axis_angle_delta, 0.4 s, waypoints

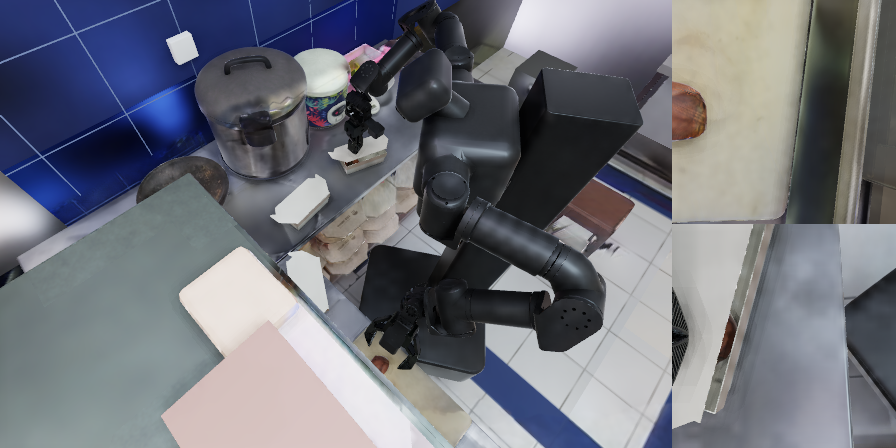R 287 -335 96, 0 0 -100, 59 80 0, 0. L 47 464 111, 21 44 -87, 90 -43 1, 95. Camera 121 708 1194, 12 -52 -84, -97 -23 0

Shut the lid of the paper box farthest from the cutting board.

right position: -0.2 0.1 -1.8; rotation: -0.78 0.60 -0.19 0.3
left position: 0.0 0.0 0.0; rotation: -0.14 0.86 0.50 0.1
